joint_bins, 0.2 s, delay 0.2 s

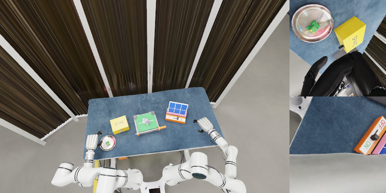R joints -23 -96 94 -85 -41 -44 -98, 330 -400 135, 8 46 -88, 90 34 26, 62, tips -22 88 121, -35 138 137, -30 86 77, -42 85 60, -61 80 54. L joints -15 -74 13 -92 -98 -99 -171, 319 358 156, 42 -55 -72, 85 -3 52, 45, tips 12 90 118, 34 127 143, 31 83 84, 45 84 68, 61 80 58. Camera -95 34 1296, 55 -3 -83, -10 -99 -3

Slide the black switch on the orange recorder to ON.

126 127 129 129 129 126 126 169 128 128 128 128 128 128 128 128 128 128 128 128 128 128 128 128 128 128 128 128 128 128 124 128 128 128 128 128 128 128 128 128 128 128 128 128 128 128
